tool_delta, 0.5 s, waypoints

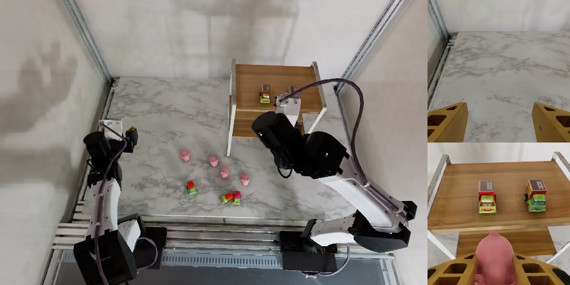R 182 568 391, 8 47 88, 100 0 -9, 21. L -308 766 472, 5 36 93, 100 0 -5, 49. Camera 978, 2 88 48, 100 -2 0

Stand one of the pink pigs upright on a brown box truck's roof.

R529488520507499497498 L500500500500500500501
